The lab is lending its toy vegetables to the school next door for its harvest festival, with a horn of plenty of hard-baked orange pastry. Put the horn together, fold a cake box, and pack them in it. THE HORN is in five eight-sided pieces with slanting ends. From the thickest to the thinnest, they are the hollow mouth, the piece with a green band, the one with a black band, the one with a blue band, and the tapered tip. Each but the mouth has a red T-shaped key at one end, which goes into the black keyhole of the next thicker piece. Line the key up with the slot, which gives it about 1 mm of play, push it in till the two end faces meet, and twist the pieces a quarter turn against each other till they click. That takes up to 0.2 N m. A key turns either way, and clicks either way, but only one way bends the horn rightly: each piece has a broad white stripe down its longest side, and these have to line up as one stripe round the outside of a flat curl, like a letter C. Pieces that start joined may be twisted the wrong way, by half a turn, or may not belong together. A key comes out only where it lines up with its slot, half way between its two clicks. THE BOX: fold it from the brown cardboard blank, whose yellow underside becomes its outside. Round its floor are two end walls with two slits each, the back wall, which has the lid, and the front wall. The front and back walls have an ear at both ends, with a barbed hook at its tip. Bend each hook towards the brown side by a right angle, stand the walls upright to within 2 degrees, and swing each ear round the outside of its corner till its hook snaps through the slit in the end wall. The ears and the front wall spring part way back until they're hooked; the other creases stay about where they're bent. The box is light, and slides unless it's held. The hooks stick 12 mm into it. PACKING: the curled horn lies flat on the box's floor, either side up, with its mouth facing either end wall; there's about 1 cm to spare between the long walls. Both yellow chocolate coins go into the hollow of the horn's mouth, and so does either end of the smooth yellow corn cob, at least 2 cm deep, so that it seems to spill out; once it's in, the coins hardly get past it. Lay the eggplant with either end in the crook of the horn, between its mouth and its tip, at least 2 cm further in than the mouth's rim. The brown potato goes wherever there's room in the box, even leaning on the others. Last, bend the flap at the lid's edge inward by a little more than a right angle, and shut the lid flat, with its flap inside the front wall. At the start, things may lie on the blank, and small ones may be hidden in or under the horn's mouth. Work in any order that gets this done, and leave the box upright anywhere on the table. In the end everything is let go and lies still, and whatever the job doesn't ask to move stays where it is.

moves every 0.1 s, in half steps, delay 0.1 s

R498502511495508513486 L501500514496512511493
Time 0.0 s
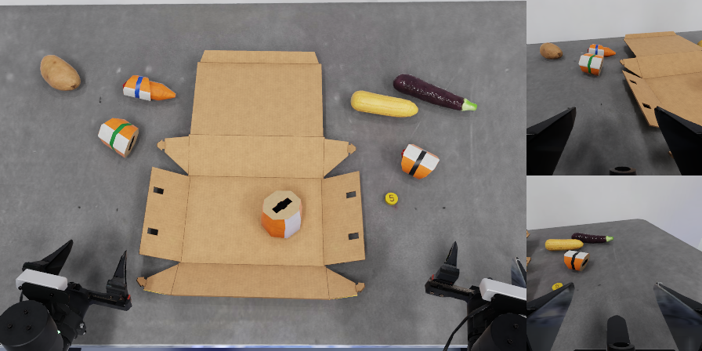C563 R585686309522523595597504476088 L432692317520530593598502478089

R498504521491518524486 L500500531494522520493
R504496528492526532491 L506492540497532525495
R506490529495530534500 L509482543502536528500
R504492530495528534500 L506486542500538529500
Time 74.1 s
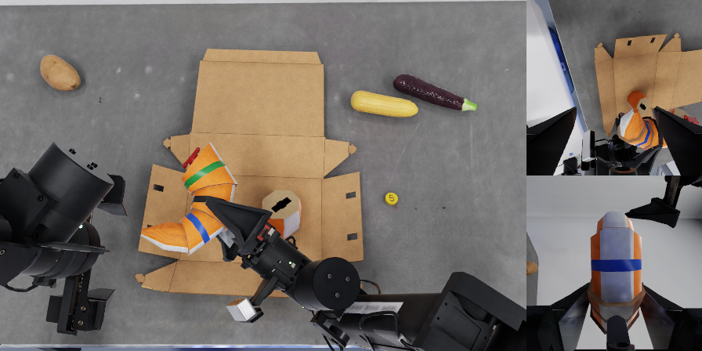C563 R480650315421466552529406483049 L454647295517595528513470594087

R520476508478510523490 L431520481520524508500
R522474510475512525490 L435524482522528510500
R516484509479508518490 L459516488518524507500
R517488513477508517490 L482520500520526506500
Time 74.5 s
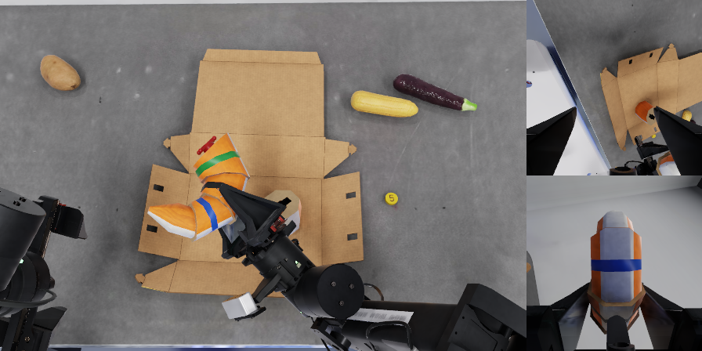C563 R484644316431462561542410492049 L441652291515592536526461588087

R519482513474510522490 L495526507524530507500
R523476514471512526490 L505530513531534510500
R525480515469514529490 L512528520533534512500
R524488518469514527490 L517526525533532512500
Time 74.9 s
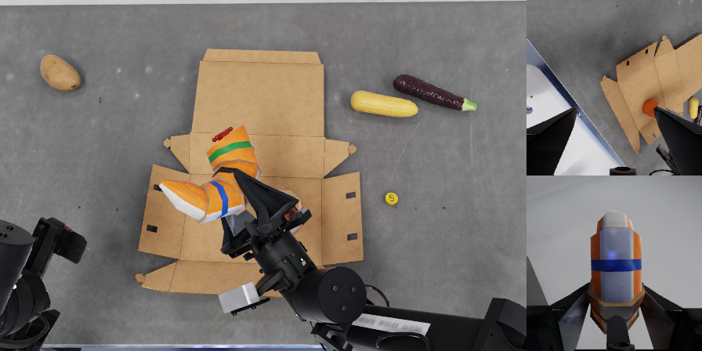C563 R489639319443463574558418503049 L439660291517587546548452573087

R524494516469512527490 L519526525533532510500
R523498514469512527490 L519526525533532510500
R523500514469512529490 L521524524533532510500
R523500514469512529490 L522522526533532512500
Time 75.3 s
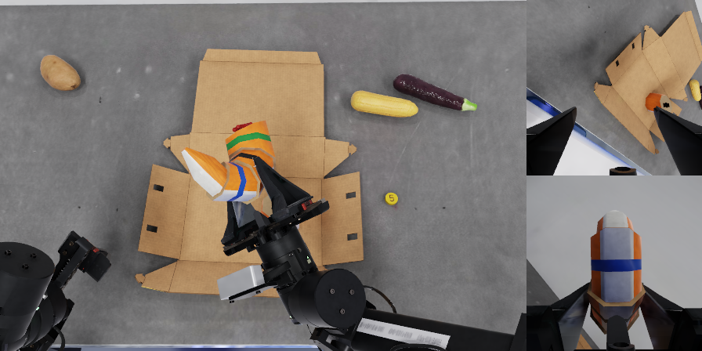C563 R494637322457468585573432511049 L442667295521580556565445553087

R523500514469512529490 L522522526533534512500
R523500514469512527490 L521522524535534509500
R521502514469512527490 L523522524535534509500
R521504514469512527490 L525522524533534510500
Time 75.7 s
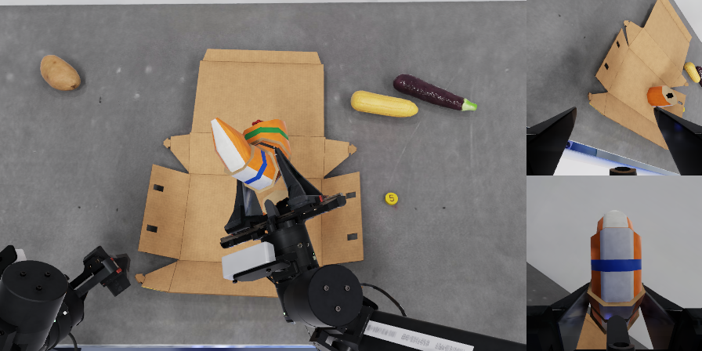C563 R499635324470477592584448514049 L445673298526573564577444532087

R521506512471512526490 L527520521533536510500
R521504512471510526490 L527520521532536508500
R521504512469510527490 L527518521534536507500
R521504512469510527490 L529518521534536507500
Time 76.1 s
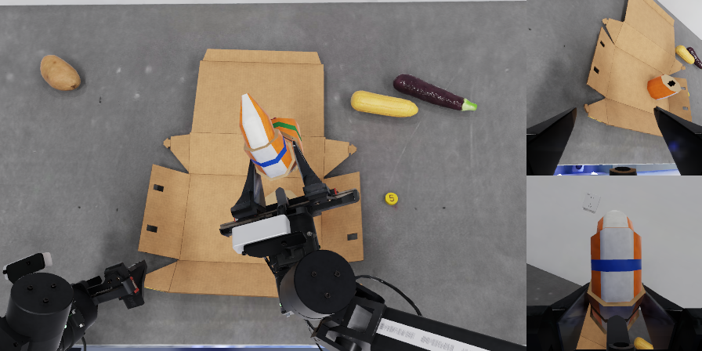C563 R503634326481489598593468515049 L448680302534564569585448506087

R523506512469512527490 L529516521535536509500
R523508512469512527490 L529516521535536509500
R525508511469512527490 L528514519534538507500
R525508511467512527490 L528514519534538507500
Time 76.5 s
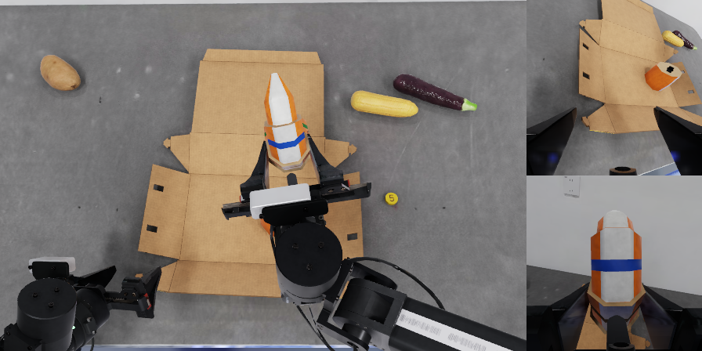C563 R508633329490507599599491510049 L452688306545555570588458477087

R527508511467514527490 L530512518536538509500
R524508509467512527490 L535512522536538509500
R522514510467512527490 L539512523535538509500
R520516510468510525490 L555508530532534506500
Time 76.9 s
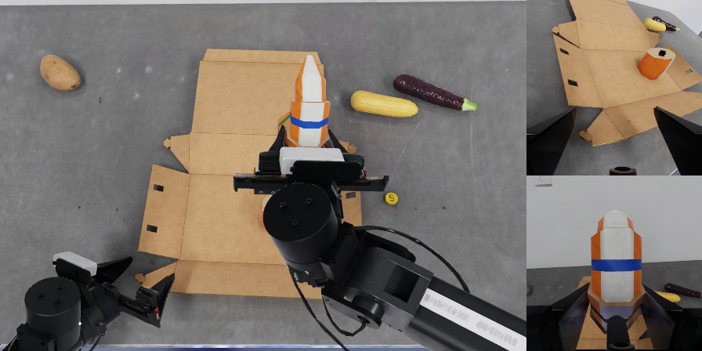C563 R514631332497524597599512500049 L457695309556549567583470453087

R520514508470510522490 L568500535531530504500
R513514504476506515490 L557488529529520500500
R511512502478506513490 L556482534526514499500
R511512504478506515490 L562490536522514500500
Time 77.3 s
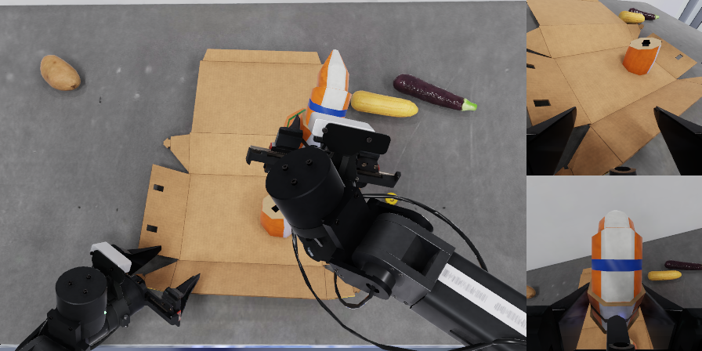C563 R517631333499537593596526491049 L467699313564544563576480438087

R513510505476506515490 L573492540522516500500
R509510502483504507490 L551480531520510496500
R509510502483504507490 L551480531520510496500
R511510504482504512490 L562492533516514499500
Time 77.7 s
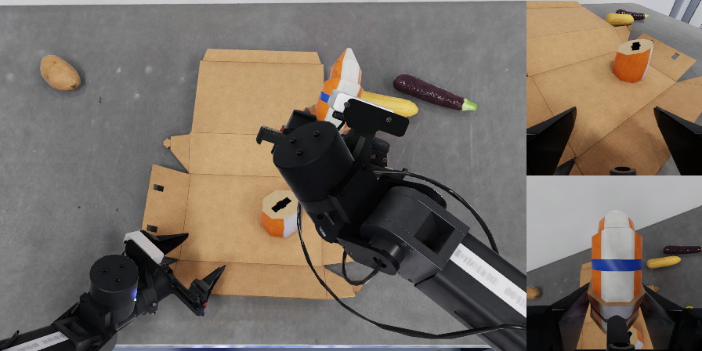C563 R519631334499546589593534484049 L477701319567542562571487431087

R515508505478506515490 L575498536518516498500
R509508502484504509490 L552490526516512497500
R506510501483504507490 L550490525516510497500
R507510503483504507490 L552494524514510499500
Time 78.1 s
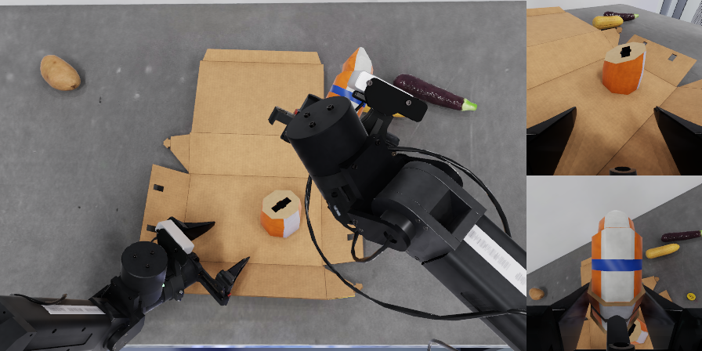C563 R522630336498553585588541477049 L487702323570540559566492426087

R511508504484504509490 L554498524512512500500
R509510502485502507490 L545494520512510498500
R506510501487502505490 L536494517510508498500
R502510498492500502490 L524492509508506498500
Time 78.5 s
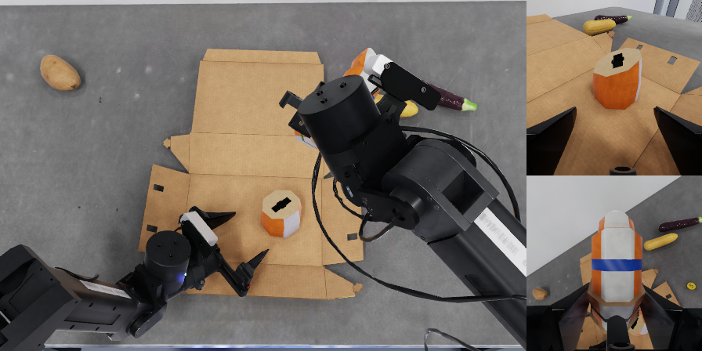C563 R524630337496560580584545470049 L496704328573538557562498422087

R506508501485502507490 L513490504505504497500
R511506504480506512490 L506490501
R515506505478506515490 L504490501
R508512498485502507490 L504490501
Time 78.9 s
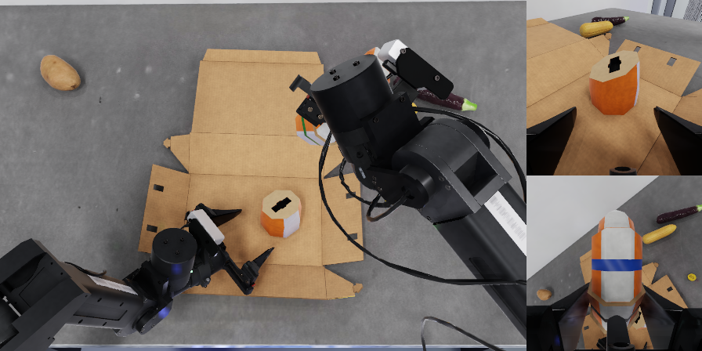C563 R525629338494564576579549464049 L497704328573538557561499421087

R506512499485502507490 L504492501
R509508502484504509490 L504494499
R511508504480506512490 L502496500
R511510502482504510490
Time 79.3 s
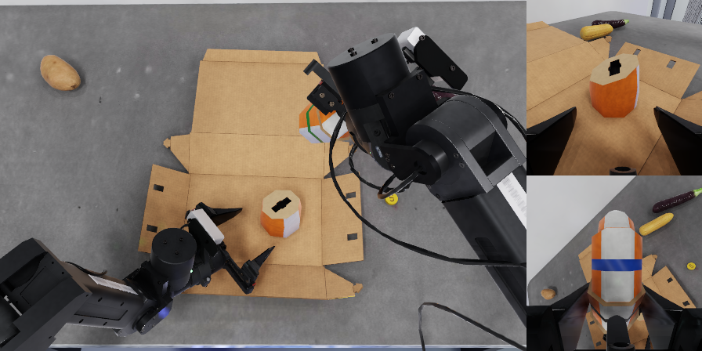C563 R527629339492570571574553457049 L497703329574536557561500421087

R504512497487500505490
R499512496492498500490
R497510496495496497490
R498510498
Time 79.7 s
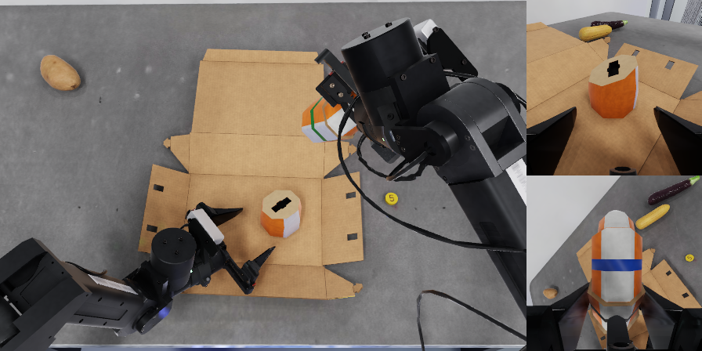C563 R529629339490573568570553453049 L497703328574536557561499421087

R498510498
R498510498
R498508498
R500506498
hold
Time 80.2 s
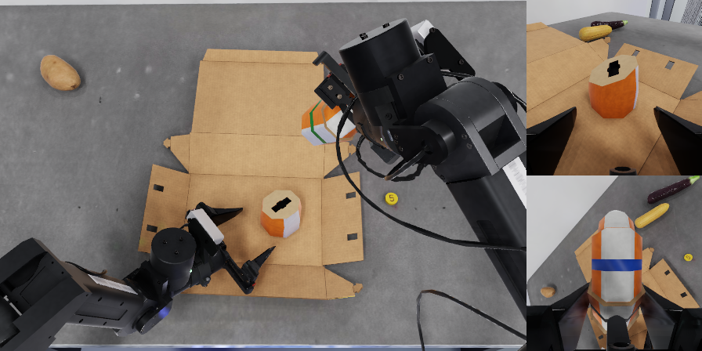C563 R529630339490574567571552453049 L497703328574536557561499421087

hold
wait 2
L522506516
L536512529502502498500
L541514531
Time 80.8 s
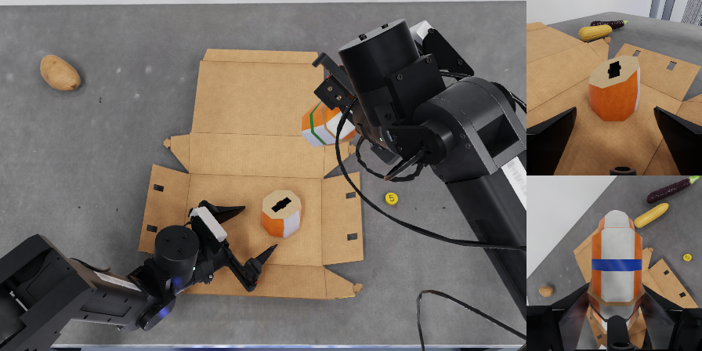C563 R529630339490574566572552453049 L499704330575535556561499420087

L529508521
L525506515
L523508514
L521510512
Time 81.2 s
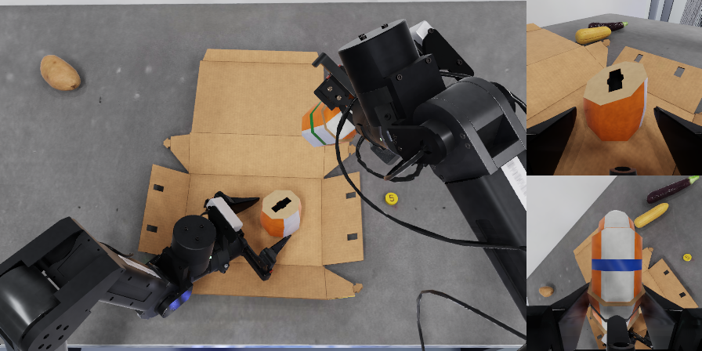C563 R529630339490574566572551453049 L505706335576534556560499420087

L515508513
L513508512
L512508510
L512508508
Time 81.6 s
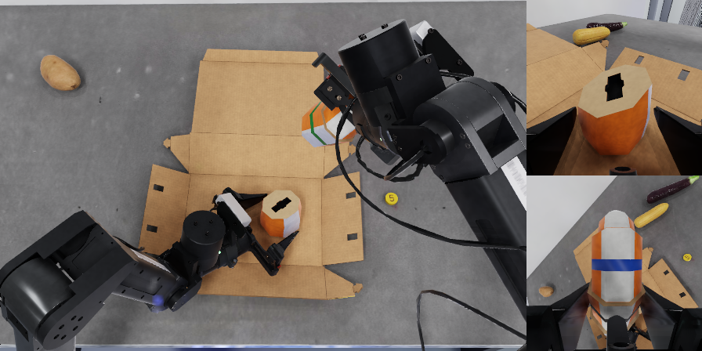C563 R529630339490574566572551453049 L508707337576534556559499420087

L512510508
L507508507
L502508502
L502504500
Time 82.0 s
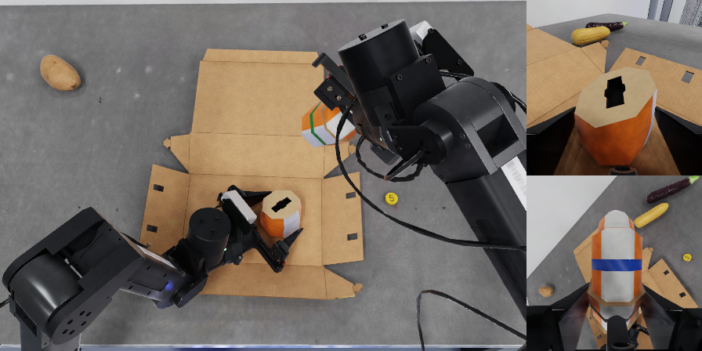C563 R529630339490574566572551453049 L510707338576534556559499419087

L502504500500498500460
L500504500500498500460
L500504500500500500460
L500504500500500502460
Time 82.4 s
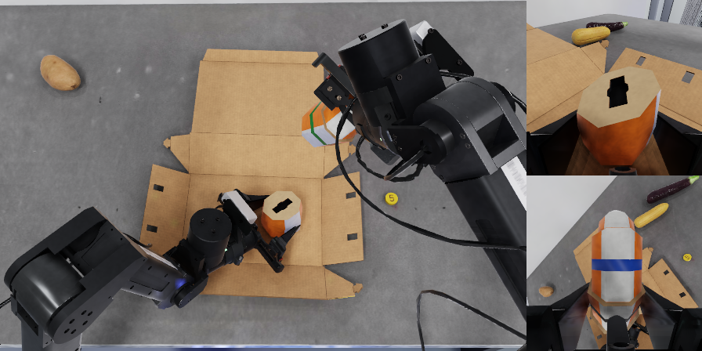C563 R529630339490574566572551453049 L510707338576533556560499420070

L500502500500500502460
L500504500500500502460
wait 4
R484522509493498505490 L499472504505498503490
R469546518485496509490 L497442507509496504490
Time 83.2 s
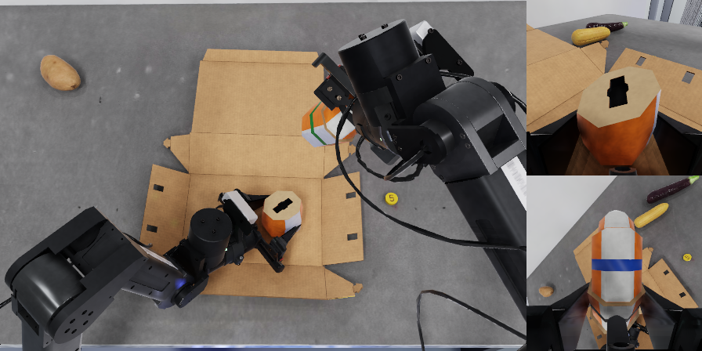C563 R528631338489575566572551453049 L510707338575535556560500420070

R469544520485496509490 L500442508509498502490
R466550523485496507490 L501446516515496503490
R462552524484496509490 L496454521522494508490
R467544521487498509490 L498458519520494506490
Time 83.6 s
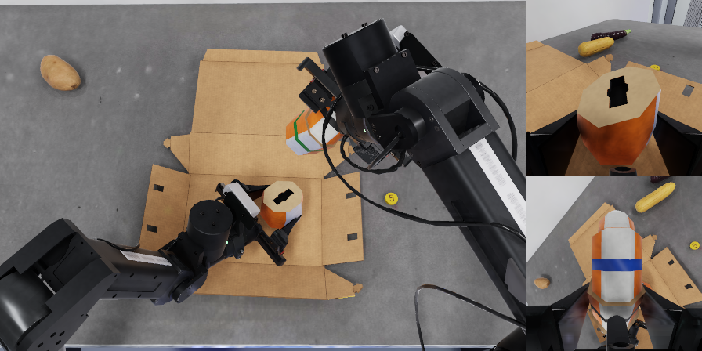C563 R522640342483580557571550450049 L509698341572533561562510422070

R484526511493500505490 L498456523526494507490
R495504505 L497454527531492512490
R497500505 L496444533539490513490
R499500504 L497438535541490512490
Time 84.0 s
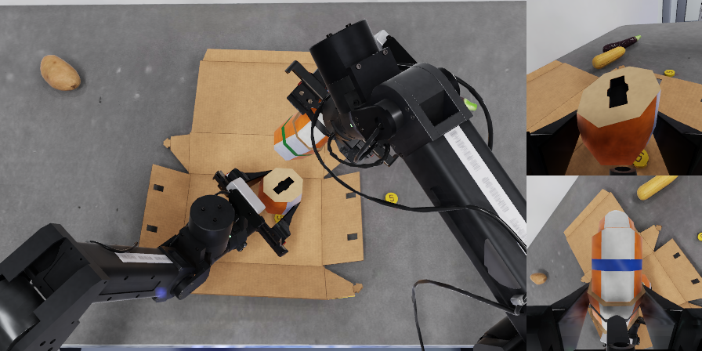C563 R520644343482582554571549449049 L508691346567527569563528428070

R499500504 L497440535541490512490
R499500504 L497440535541490512490
R499500504 L497440535541490512490
L496440533541490512490
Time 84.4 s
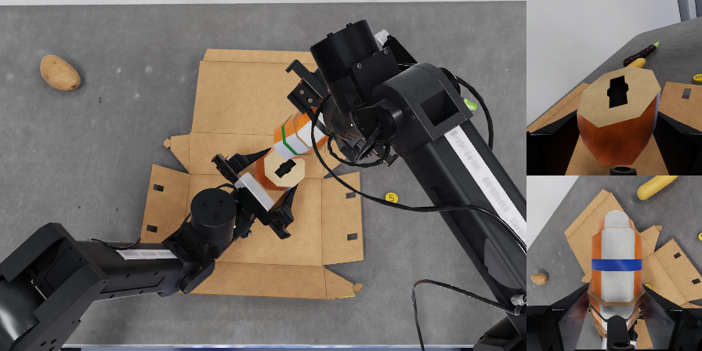C563 R520643343482582554570550449049 L508682352560516578563550441070

L496440533539490513490
L495442534539488513490
L495458524528492507490
L494462520524494505490
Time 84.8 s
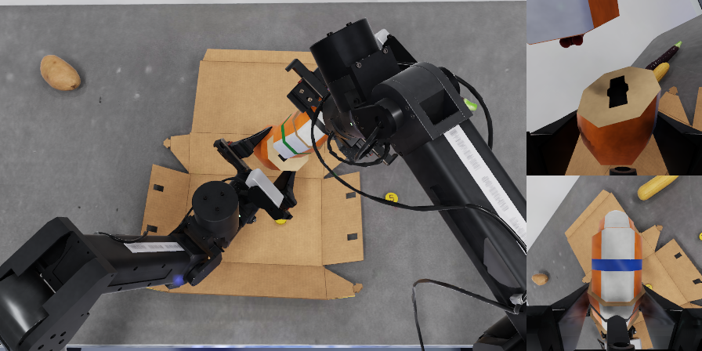C563 R520643343482582554570550449049 L507674357555504583560567457070

L496462519521494504490
L496460519523494504490
L495466517519494502490
R498504502 L496476511512496500490
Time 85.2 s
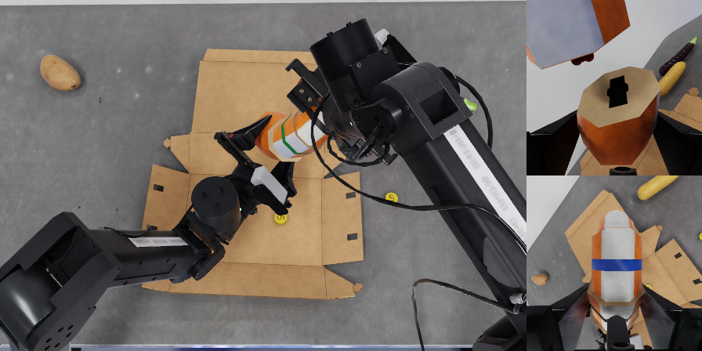C563 R520643343482582554570550449049 L507670360553497585558574467070

R497510507 L495482505505498497490
R498514509 L496486503
R498516509 L496488503
R496514509 L496488503
